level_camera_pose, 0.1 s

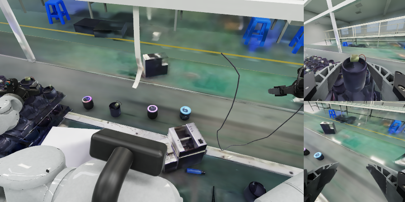R 537 489 593, -17 64 75, 97 0 23, 78. L -585 521 688, -18 15 97, 98 9 17, 61. Camera 774, 0 68 73, 100 0 0
R634622398483564575597500523078 L354630422482515597598509517061

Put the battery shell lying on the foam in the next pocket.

R634622398483564575597500522079 L353635425479517596598501521021
